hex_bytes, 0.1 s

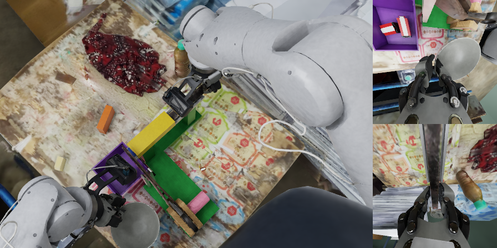R 43 857 394, 0 100 0, -70 0 72, 20. L -158 887 85, 33 94 7, 74 -21 -64, 2. Camera 998, 0 95 32, 100 0 0

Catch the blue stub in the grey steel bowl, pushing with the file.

800800800800800800FFF8257827E881280F79AFFF
